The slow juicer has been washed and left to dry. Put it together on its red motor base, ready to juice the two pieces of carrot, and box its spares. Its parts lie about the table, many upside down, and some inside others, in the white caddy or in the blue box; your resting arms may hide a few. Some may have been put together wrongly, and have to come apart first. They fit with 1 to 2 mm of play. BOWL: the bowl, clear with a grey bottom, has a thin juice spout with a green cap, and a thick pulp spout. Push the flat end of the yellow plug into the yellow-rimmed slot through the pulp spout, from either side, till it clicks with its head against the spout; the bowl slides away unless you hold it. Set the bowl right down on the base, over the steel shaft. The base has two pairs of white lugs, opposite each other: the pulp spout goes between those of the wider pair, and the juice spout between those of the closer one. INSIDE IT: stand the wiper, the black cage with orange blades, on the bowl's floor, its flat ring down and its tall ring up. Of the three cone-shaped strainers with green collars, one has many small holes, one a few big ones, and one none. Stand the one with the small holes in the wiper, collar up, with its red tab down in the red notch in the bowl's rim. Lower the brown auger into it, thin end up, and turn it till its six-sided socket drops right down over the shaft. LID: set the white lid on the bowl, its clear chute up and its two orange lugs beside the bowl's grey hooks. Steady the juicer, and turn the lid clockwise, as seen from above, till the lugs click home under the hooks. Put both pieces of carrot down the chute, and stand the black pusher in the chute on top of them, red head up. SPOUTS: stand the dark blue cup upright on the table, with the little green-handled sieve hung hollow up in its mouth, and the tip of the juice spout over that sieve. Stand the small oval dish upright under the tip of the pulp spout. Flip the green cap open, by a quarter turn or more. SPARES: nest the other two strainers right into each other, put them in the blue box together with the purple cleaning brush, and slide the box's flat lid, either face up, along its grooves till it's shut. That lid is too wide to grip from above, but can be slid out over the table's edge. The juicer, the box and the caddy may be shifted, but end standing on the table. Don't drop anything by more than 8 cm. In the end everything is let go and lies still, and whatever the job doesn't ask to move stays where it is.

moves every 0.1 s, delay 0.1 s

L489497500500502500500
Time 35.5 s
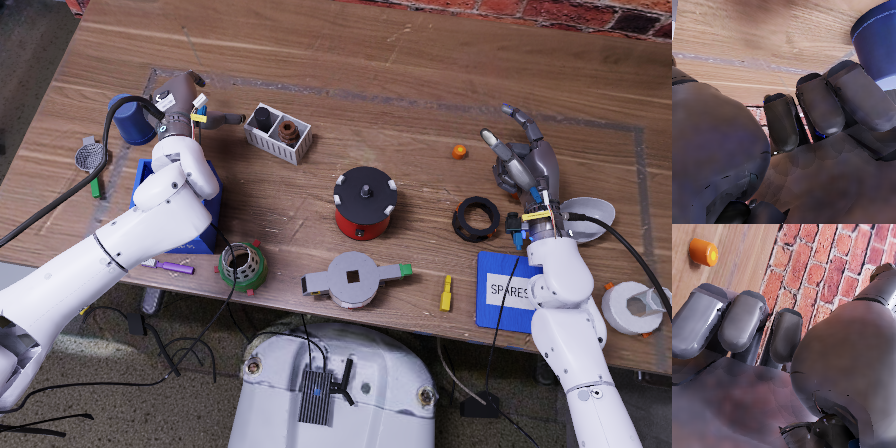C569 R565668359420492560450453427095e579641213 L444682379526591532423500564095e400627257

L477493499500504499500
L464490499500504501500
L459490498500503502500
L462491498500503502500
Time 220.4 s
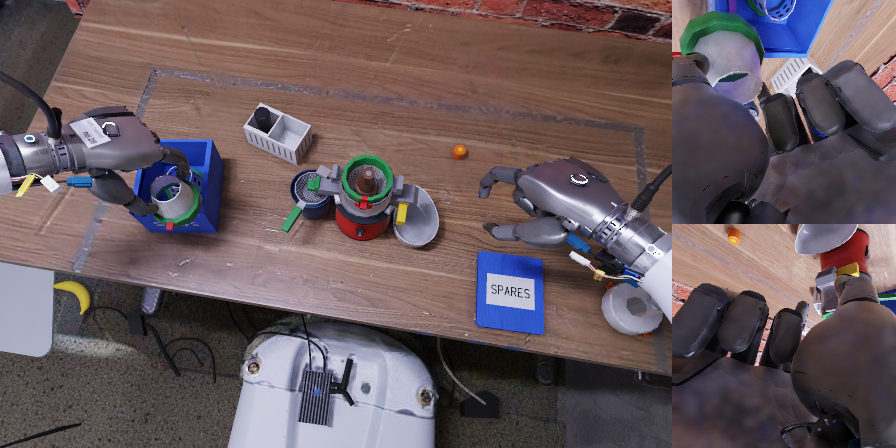C569 R556653314457589515504518402035e610612189 L431660327498600499551502586049e367599229

R521507487499506503507 L494497526501500499490
R527506486501508504507 L494501531
R534509483501511505500 L489503537
R521507487500507503500 L495497526e512511523
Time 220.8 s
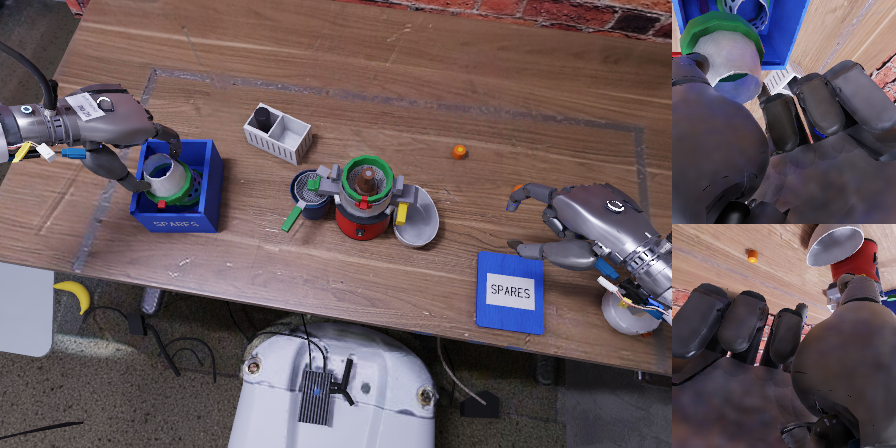C569 R566656309454587520492518402041e608612179 L427661337498600498551503586049e371602238

R521507487500507502500 L499500519502500498490e511512515
R527506486501508503500 L501507516
R532509483500510505500 L498512516
R521506489500507503500 L500506511
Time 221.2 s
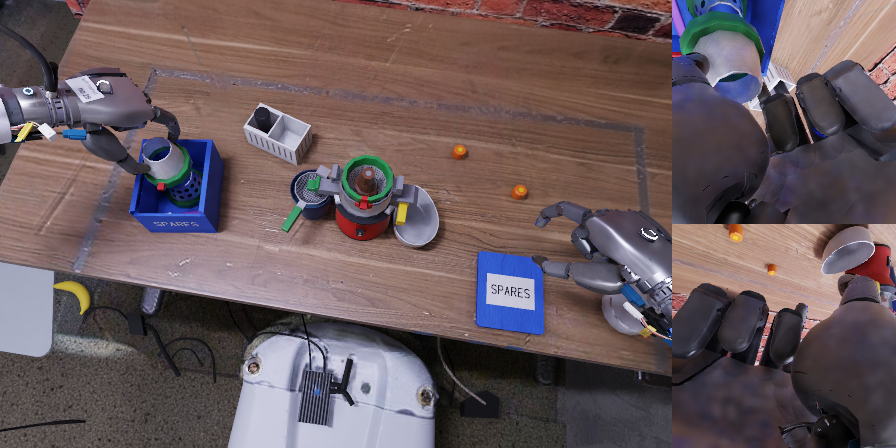C569 R576658304453584526480518404041e605614170 L425664345499600500551501586049e375605245

R521506488500507503507 L502500505
R527507486501509504507 L502499501
R533510483500511504500
R521507488500506503500
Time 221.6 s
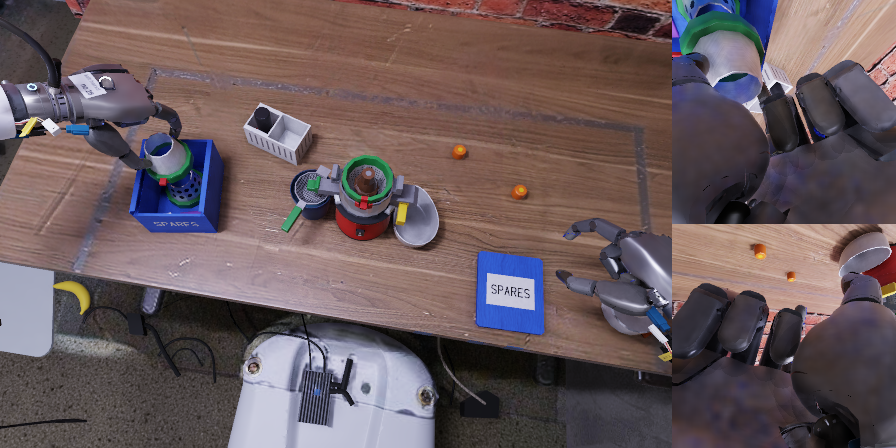C569 R586661299452582532468517407046e601615163 L425664347499600500551500586049e376606248

R520506489501506503500
R527507487501509504500
R533511483500511505500
R521507488500507503500
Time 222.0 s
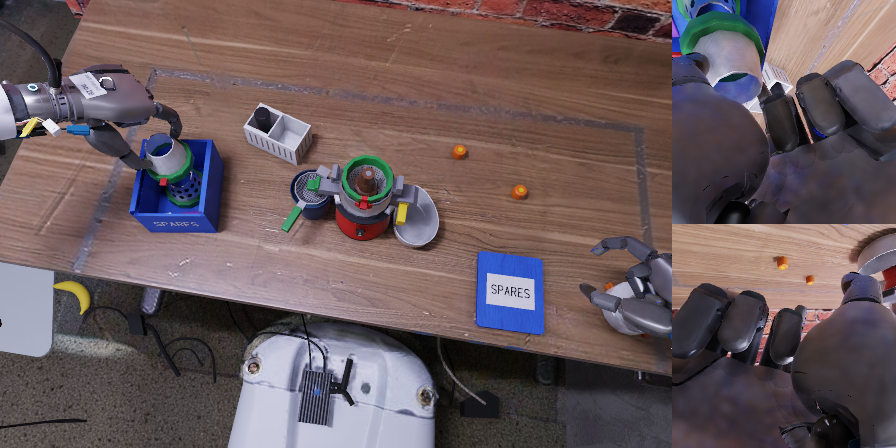C569 R596664294451579538457516411046e597616158 L425664347500600500551500586049e376606248

R520507489500507503507
R526508487501509504507
R533512483501511505500
R520508489500507503500
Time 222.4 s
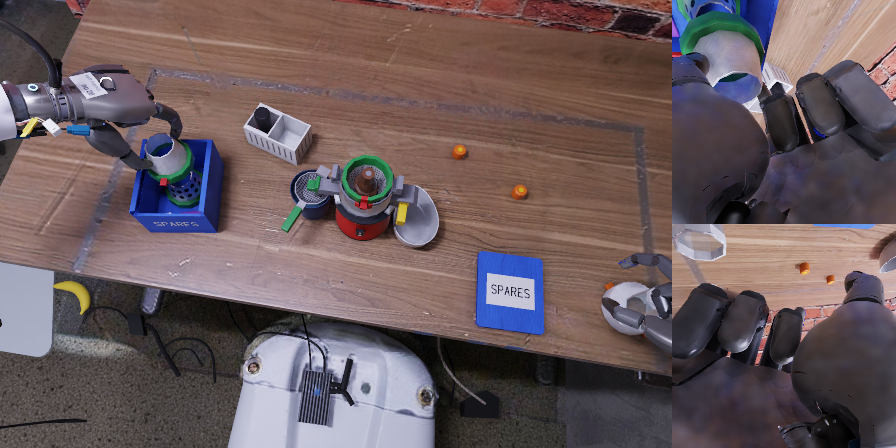C569 R606667289452576544446514417052e594617154 L425664347500600500551500586049e376606248

R520508490500507503500
R526509488501510504500
R532513484501512505500
R531514484501513506500
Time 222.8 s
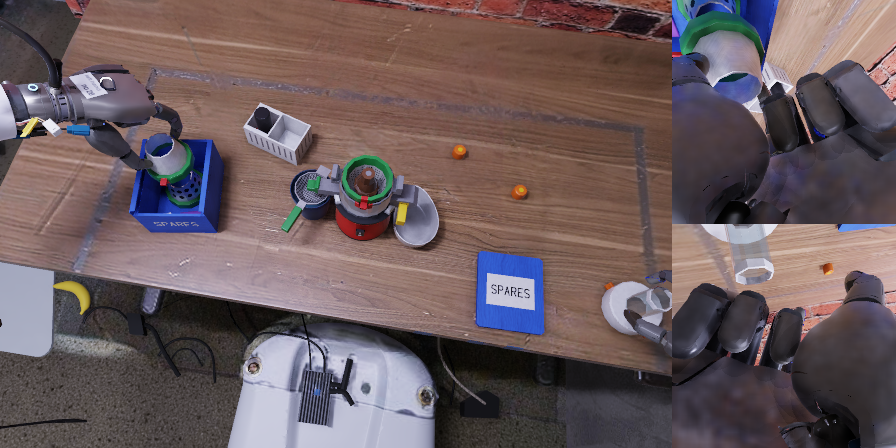C569 R616671285454573551435511425052e590619152 L425664347500600500551500586049e376606248

R528513486501512505500
R524512489500510504500
R514506494500506503500
R511505497501506503500
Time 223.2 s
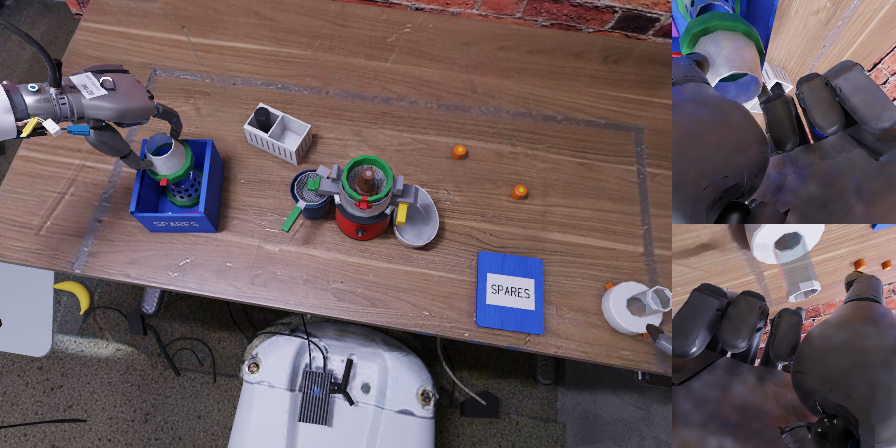C569 R626676280457569558424507435052e587621150 L425664347500600500551500586049e376607248

R512506497501508503500
R511508496501508503500
R507506498501505503500
R506504499501504502500
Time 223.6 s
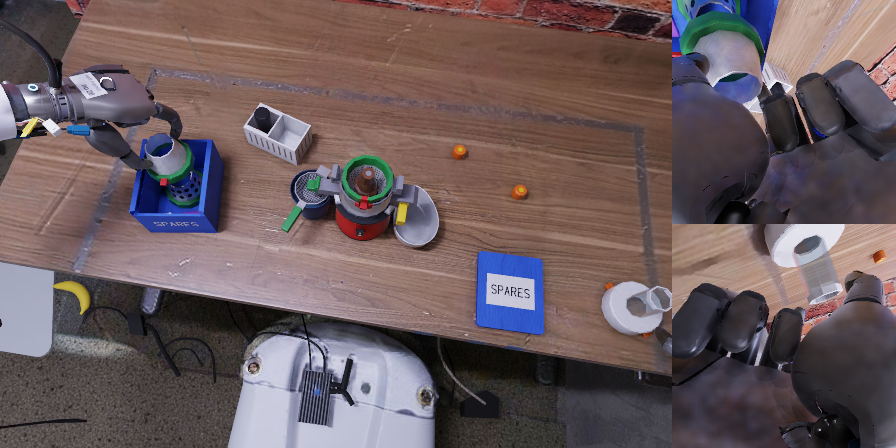C569 R630678278460567563418504443052e584623150 L425664347500600500551500586049e376607248

R505504499500504501500
R503505500500505502500
R501505502501505503500
R500506503501506503500
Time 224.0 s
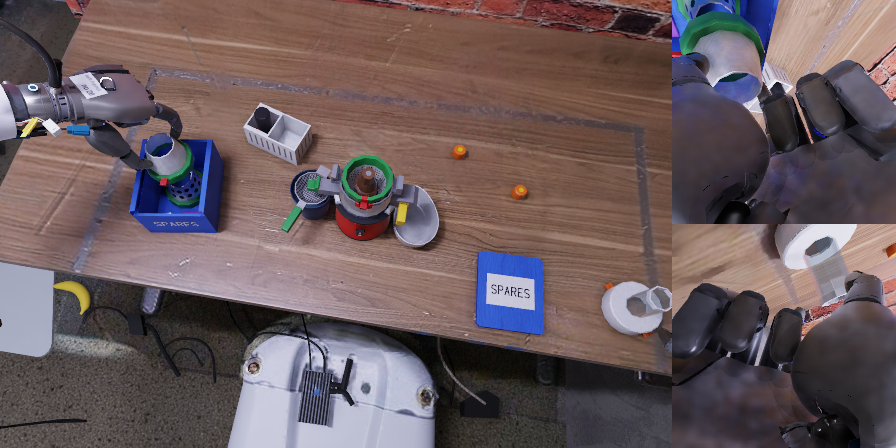C569 R633680278462566565414502449052e582624150 L425664347500600500551500586049e376607248

R500504503501504502500
R498501502
hold
hold
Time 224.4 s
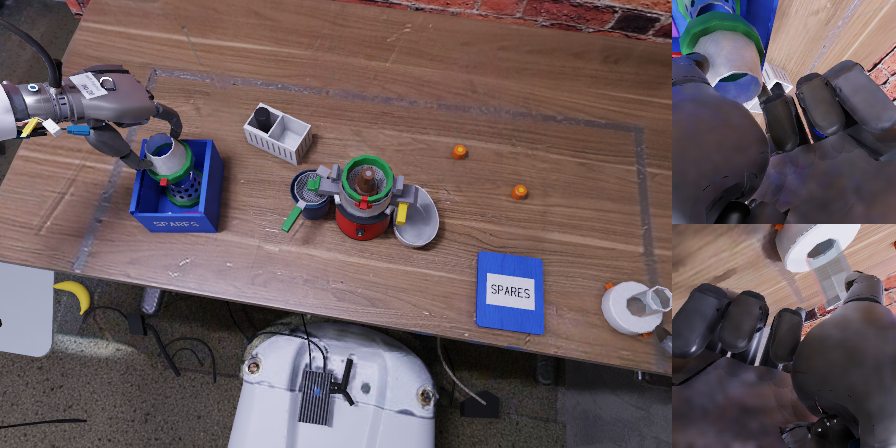C569 R633682278464564568412500453052e580626150 L425664347500600500551500586049e376607247

hold
L499510499500497500490
L498519499501496500490
L498526496
L500526497
L500525498
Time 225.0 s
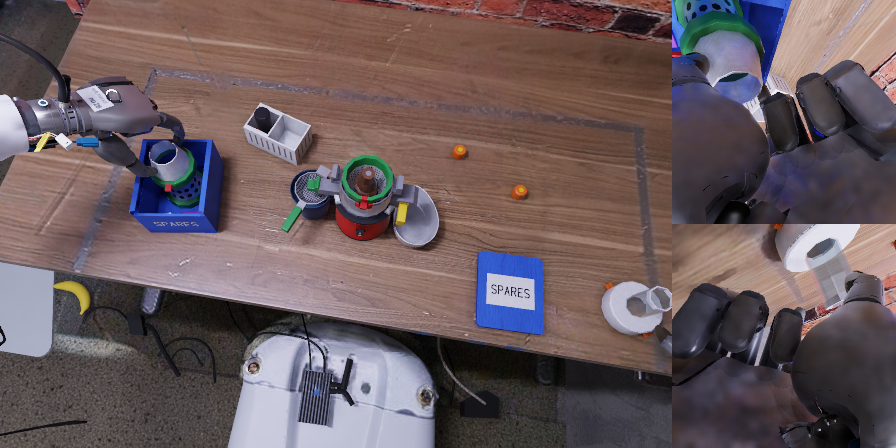C569 R633682278464564568412500453052e580626150 L425672347499600501548499588049e376609245

L501523498
L501514499
L501511500
L500511501
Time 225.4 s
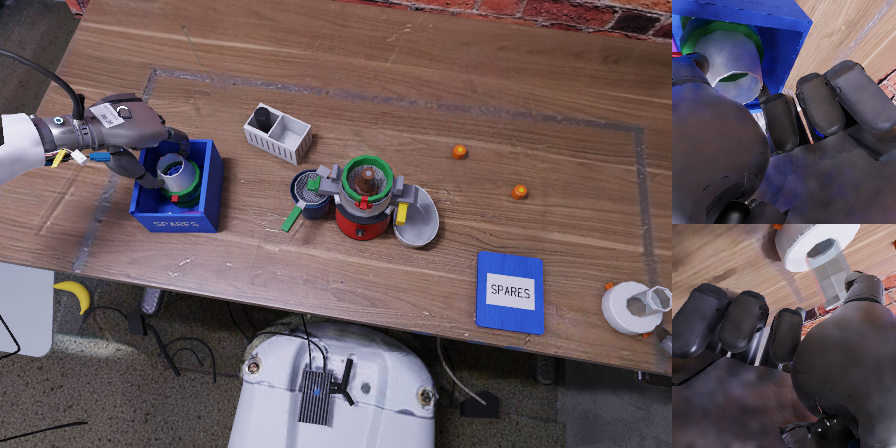C569 R633682278464564568412500453052e580626150 L425680346499600501548500588049e378612246

L500512500
L501509500
L501505501
L500504501
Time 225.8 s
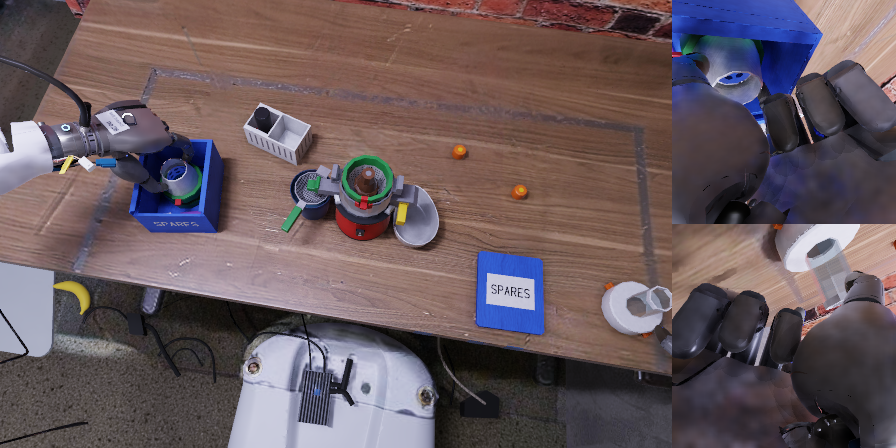C569 R633682278464564568412500453052e580626150 L425684346499600501548500588049e379614246

L500505501
L500506500
L500507500
L500504500
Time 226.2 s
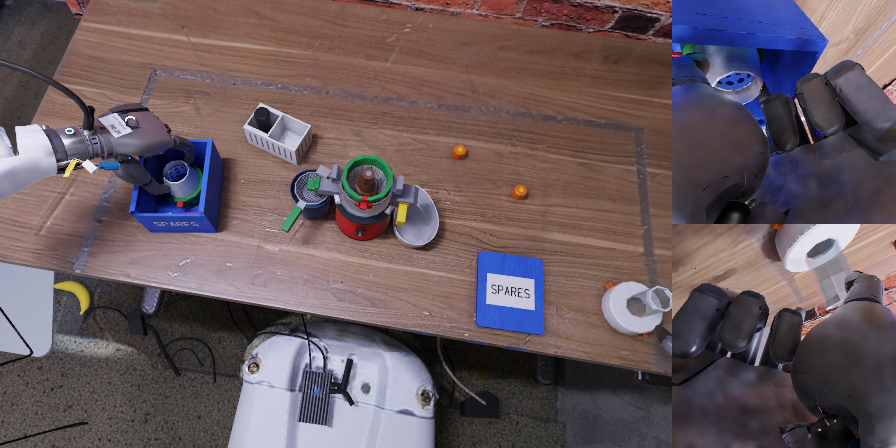C569 R633682278464564568412500453052e580626150 L425687346499600501548500588049e380614247

hold
hold
hold
hold
L500500500500500500530
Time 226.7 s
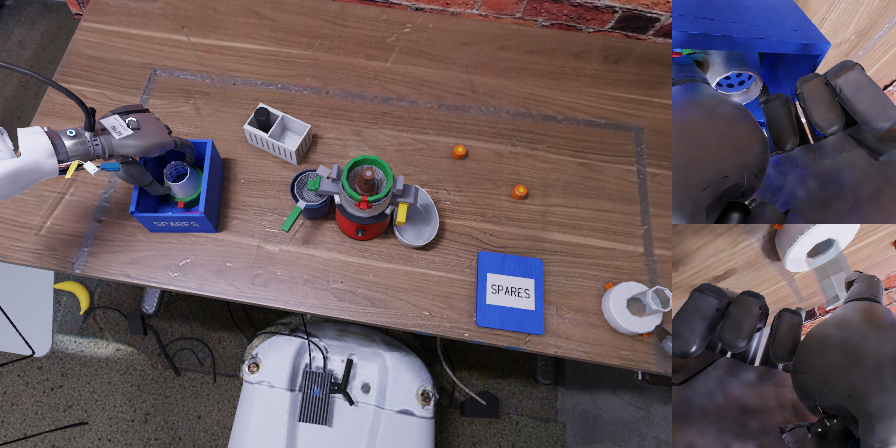C569 R633682278464564568412500453052e580626150 L425687346500600501548499588049e380615247

L500500500500500500530
L500500500500500500521
hold
hold
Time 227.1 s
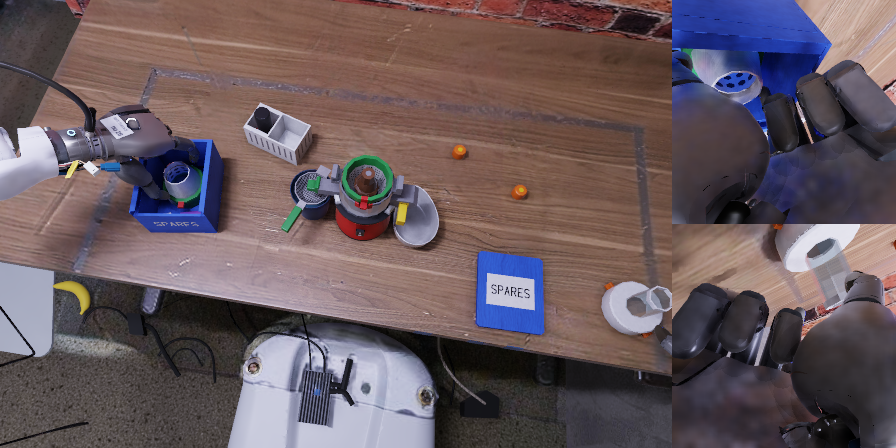C569 R633682278464564568412500453052e580626150 L425687346500600501548499588072e380614247

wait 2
L500487500
L500475500
L498468502
L497469501
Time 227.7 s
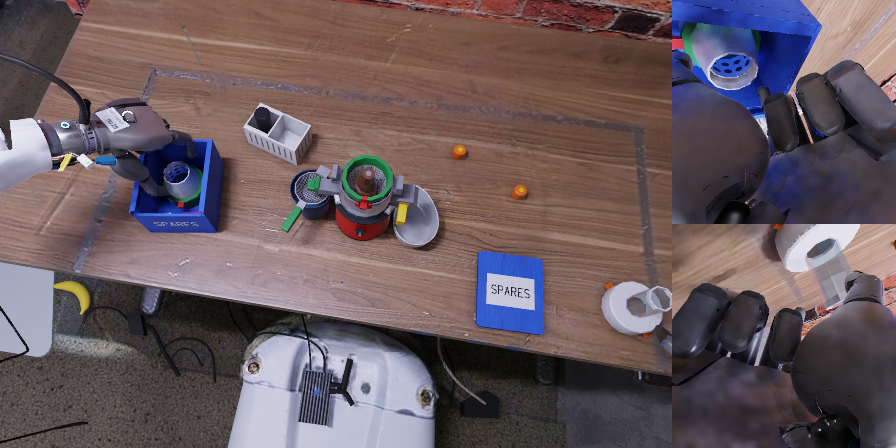C569 R633682278464564568412500453052e580626150 L426681346500600500548500588072e379613246

L497482501
L498494501
hold
hold
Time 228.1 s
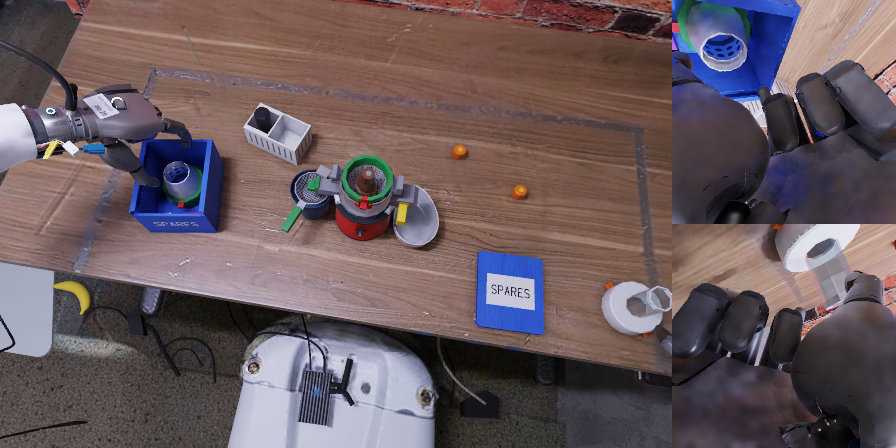C569 R633682278464564568412500453052e580626150 L425674346500600501548499588072e377611246

hold
R496506507
R493511512
R494510511
R496508509
